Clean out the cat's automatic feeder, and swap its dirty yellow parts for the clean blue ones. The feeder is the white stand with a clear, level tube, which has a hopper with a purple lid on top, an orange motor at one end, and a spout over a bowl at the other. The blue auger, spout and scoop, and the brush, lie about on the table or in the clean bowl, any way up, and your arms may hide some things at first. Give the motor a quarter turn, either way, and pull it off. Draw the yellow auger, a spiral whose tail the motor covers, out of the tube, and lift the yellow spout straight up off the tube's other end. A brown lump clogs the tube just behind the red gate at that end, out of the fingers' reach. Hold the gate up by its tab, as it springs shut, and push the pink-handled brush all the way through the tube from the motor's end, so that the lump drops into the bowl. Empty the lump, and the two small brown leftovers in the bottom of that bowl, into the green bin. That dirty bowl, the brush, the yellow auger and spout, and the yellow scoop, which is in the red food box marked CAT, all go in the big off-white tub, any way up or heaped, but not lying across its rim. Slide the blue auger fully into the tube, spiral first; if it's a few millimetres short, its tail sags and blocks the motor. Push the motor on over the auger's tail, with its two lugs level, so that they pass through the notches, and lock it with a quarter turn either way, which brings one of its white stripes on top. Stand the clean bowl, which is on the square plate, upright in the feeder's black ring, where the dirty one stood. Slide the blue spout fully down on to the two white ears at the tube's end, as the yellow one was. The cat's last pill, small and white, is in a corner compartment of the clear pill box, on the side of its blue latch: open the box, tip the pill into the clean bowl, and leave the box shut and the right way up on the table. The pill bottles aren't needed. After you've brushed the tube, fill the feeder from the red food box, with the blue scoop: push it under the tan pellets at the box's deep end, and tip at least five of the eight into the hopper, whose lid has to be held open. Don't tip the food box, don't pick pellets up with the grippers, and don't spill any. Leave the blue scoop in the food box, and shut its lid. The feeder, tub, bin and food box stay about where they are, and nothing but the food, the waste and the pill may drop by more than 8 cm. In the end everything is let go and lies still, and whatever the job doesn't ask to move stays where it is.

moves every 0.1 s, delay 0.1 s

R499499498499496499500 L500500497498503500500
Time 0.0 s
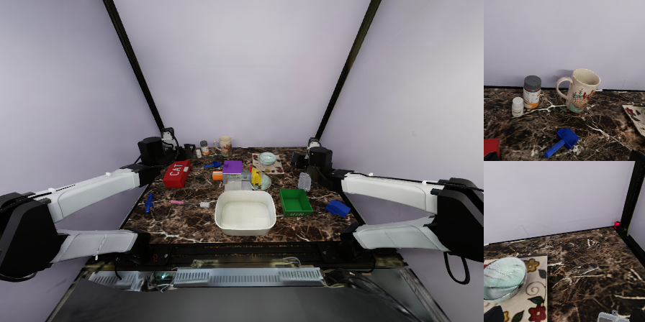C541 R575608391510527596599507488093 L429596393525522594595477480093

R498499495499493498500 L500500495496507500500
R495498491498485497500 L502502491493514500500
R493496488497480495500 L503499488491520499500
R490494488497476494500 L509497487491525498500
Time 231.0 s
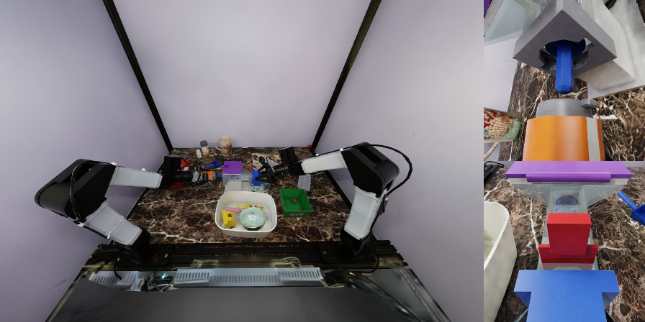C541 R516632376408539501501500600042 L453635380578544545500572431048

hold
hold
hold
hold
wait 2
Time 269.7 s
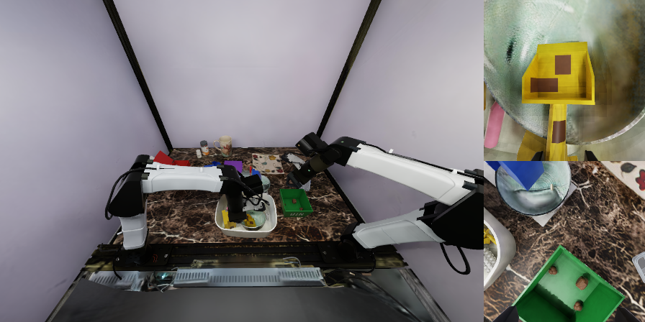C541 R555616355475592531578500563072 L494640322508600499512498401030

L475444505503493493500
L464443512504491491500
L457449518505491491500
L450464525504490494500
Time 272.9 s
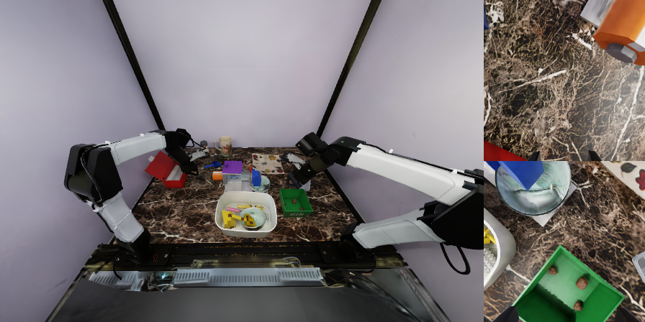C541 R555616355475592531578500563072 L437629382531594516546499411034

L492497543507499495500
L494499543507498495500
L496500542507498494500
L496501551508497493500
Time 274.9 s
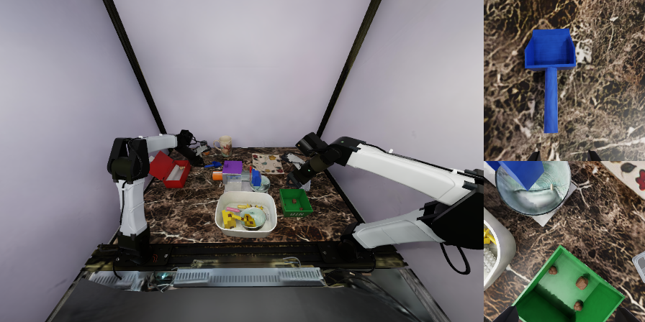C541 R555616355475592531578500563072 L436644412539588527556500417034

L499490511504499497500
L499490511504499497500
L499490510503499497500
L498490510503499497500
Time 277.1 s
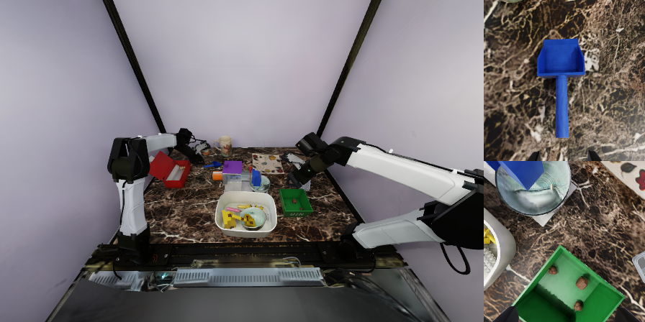C541 R555616355475592531578500563072 L435642415541586530557501418034

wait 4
L504507503499499500500
L507515506
L511522509498498499500
L513524508
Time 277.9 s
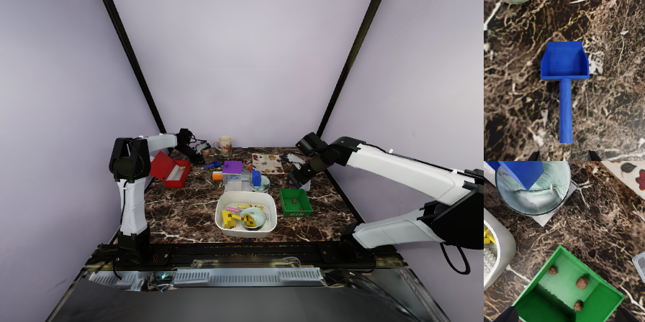C541 R555616355475592531578500563072 L436645417541586530558500419034

L512518507
L512512506
L513507505
L512506504
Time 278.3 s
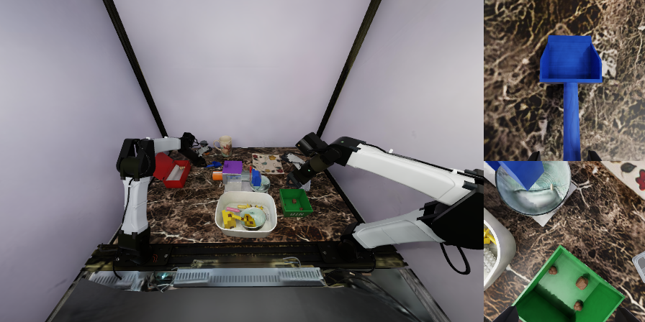C541 R555616355475592531578500563072 L437651419541586529560499420034

L510505503
L509506502
L508507502
L509508502
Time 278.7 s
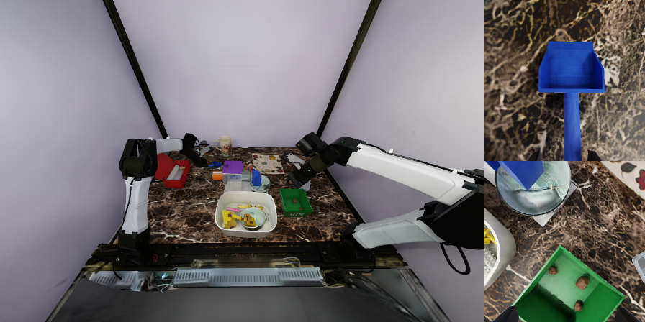C541 R555616355475592531578500563072 L438652420542586530560499420034

L509507502
L508505501
L506502500
L505500500
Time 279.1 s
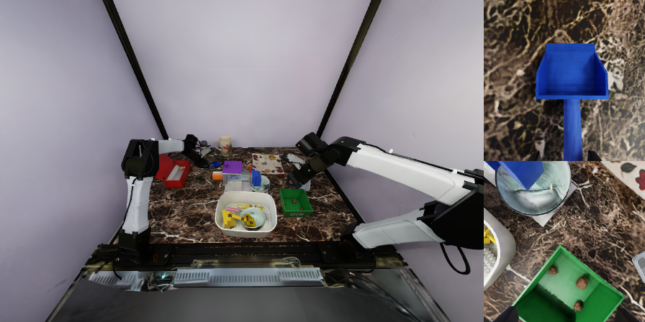C541 R555616355475592531578500563072 L440654420542586529560498420034

L505500499
L505500499
L505500499
L505500498
L504500498
L504500498
L505500498
L505501498
L504501498
L504500498
L505501498500501502492
L505501498500501502492
L505500498500501502484
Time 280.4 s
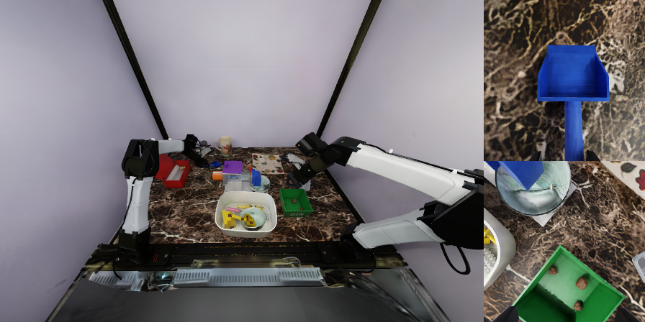C541 R555616355475592531578500563072 L440654421542586530560499420027

L504501498500501502484
L504502497500501502486
L504502497499501502490
L504502497499501502491
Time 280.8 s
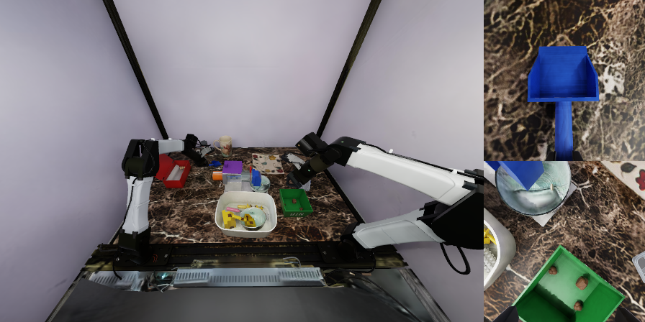C541 R555616355475592531578500563072 L440653421542586530560499420012

L504502497499501502491
L504502495499501502495
L503502495499501502495
L503502495499501502495
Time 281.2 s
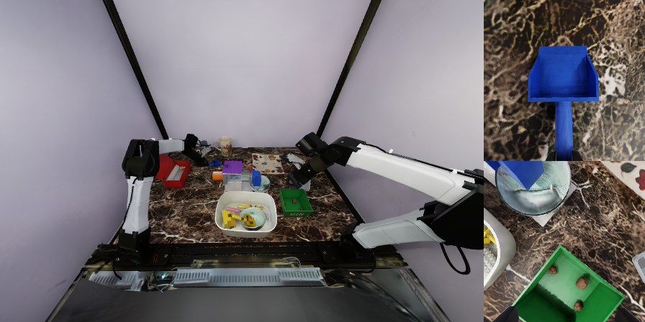C541 R555616355475592531578500563072 L440654421542585530560499420012

L502502496
L501502496
L501502496
L501502496
L501502496
L501502496
L501502496
L501502496
L501502496
L500502496
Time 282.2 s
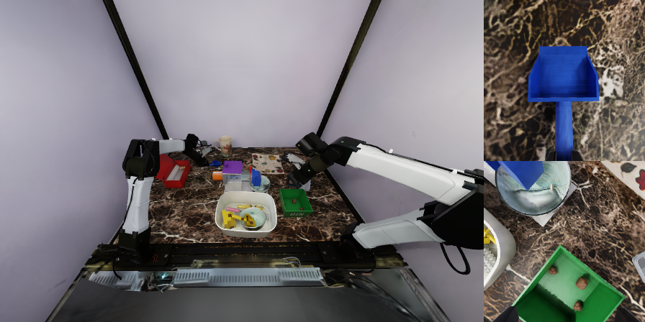C541 R555616355475592531578500563072 L441654421542586530559500419012

L499502496
L499502496
L499502496
R493491502503499502500 L498492496499498501490
R486483504505498505500 L498482495498497501490
R473477509507497506500 L494472493497492502490
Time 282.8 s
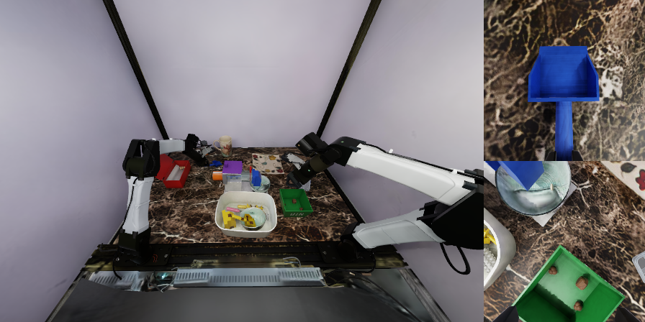C541 R554616355474592531578500563072 L441653421541586530559500420012

R461471514509497508500 L490462490496488502490
R452469518509497509500 L486454489497484501490
R464479516507499507500 L487457495499487500490
R465481517507500507492 L483452496502486499490
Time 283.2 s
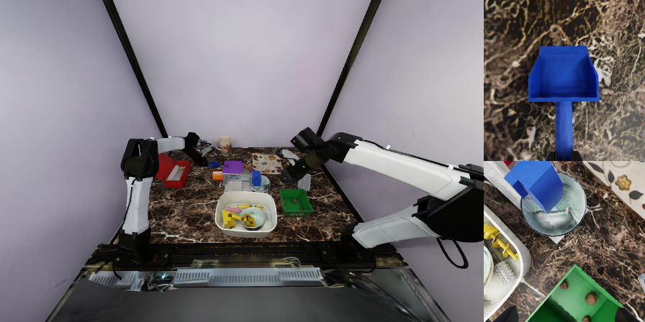C541 R543610358467588534574502567072 L439648417535590527567496426012

R463481517508500507492 L479451493502485499490
R454478520509500507493 L474448489501483500490
R461480517508500507500 L478454491502486499490
R461482517508501507492 L473459487501485500490
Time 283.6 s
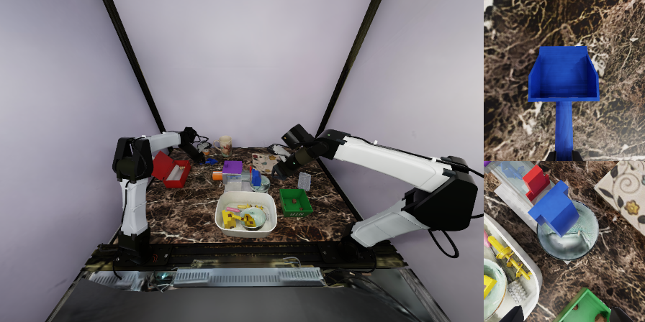C541 R533608361463586536572502569063 L436638413531590530574497433012

R461481517508501507493 L467466485499484500490
R452478518509500508495 L461467480498482500490
R460481515508500507500 L467472484499486500490
R461483514508500507492 L466473481499485500490
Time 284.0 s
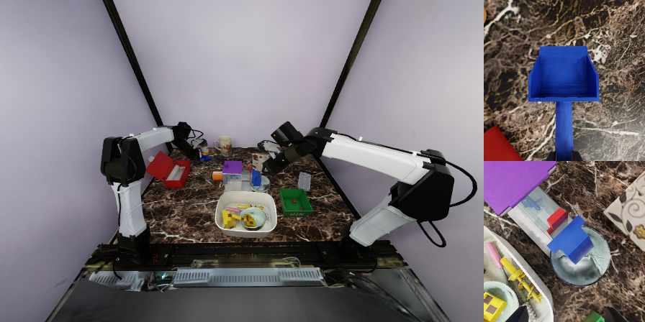C541 R522605364459582539571503570057 L429630409526592531582496442012

R460483514508500508492 L466476479499485500490
R451480516510500509495 L461478474498483500490
R458483513508500508500 L466480480499486500490
R458484511509500508492 L465481481500485500490
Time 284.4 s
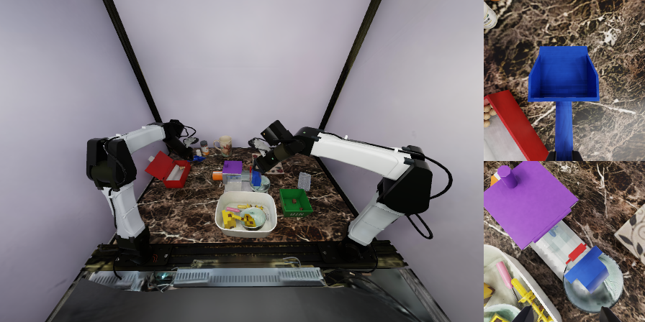C541 R511604366455579541570502572049 L421625402521593531588496452012

R457483511510500509492 L465485480499484501490
R449481511511499511493 L461490474498482501490
R457483509510499510500 L467490479499485501490
R457488508511499512500 L465493479499483501490
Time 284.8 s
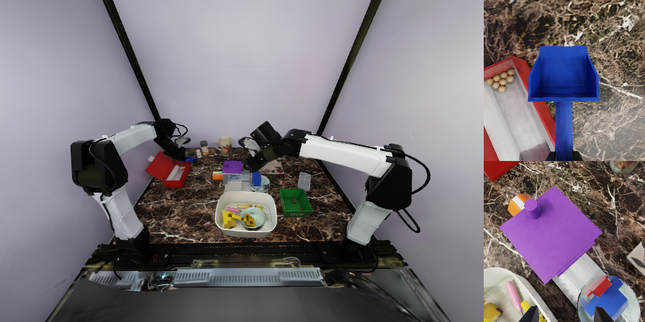C541 R499604367449574544567502574041 L412623396515594530594496465012

R456490508513498514500 L464498478499481501490
R458490508513498514500 L466502479499482501490
R464500506512498512500 L466510480498479501490
R473506507510498510500 L470513484499478502490
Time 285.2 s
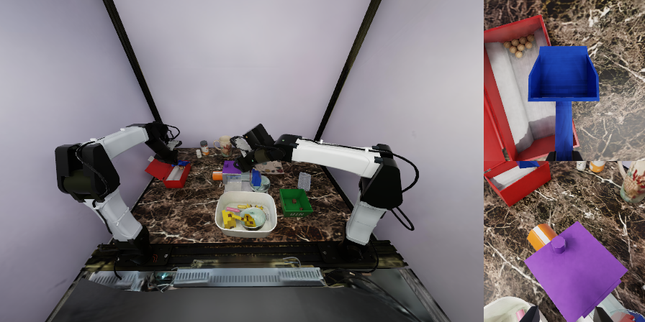C541 R490603368441565548565503576041 L405625389509596527598497480012

R483503507509499508500 L477512489500481501490
R487497506508499506500 L481514497502483501490
R489493505507500505500 L485512504505485501490
R491494504505500503500 L487511507506487501490
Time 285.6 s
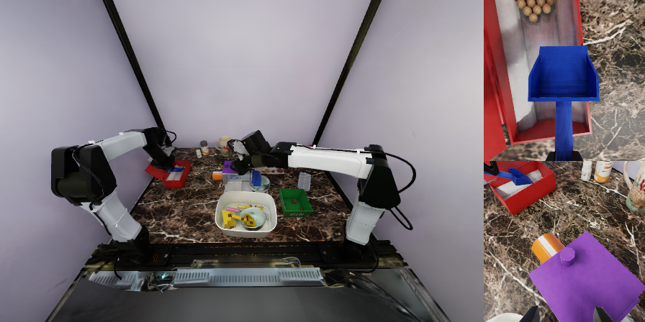C541 R487604369438560550565503576041 L402631385505597523600497491012

R493497502504500502500 L489512506505490501490
R495499501504500501500 L489515505503493501490
R495499501504500501500 L490516503502494501490
R495499501504500501500 L492512506504495501490
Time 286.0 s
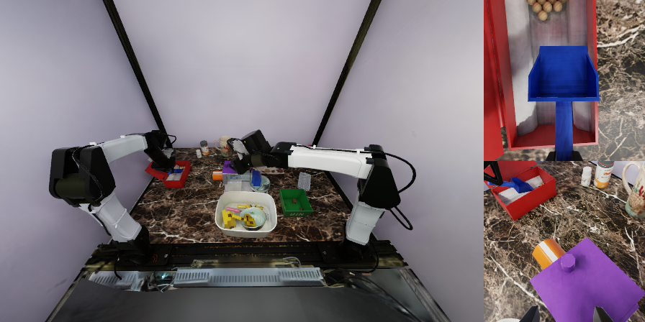C541 R487604370437559551565503576041 L401634384502597524600498496012

R495500501503500500500 L492510508504496500490
R495500501503500500500 L492511508504496500490
R495500501503500500500 L493511508504497500490
R495500500503500500500 L493513507503497500490
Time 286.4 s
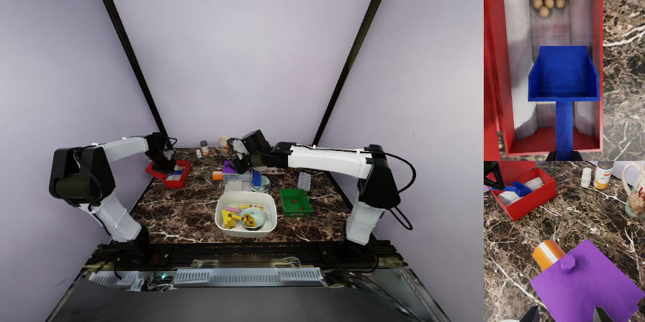C541 R487604370437559551565503576041 L401636385502597525600499497012

R495500501503500500500 L493511506503497500490
R495500501503500500500 L493508507503497500490
R495500500503500500500 L493506506503497500490
R495500500503500500500 L493505506503497500490
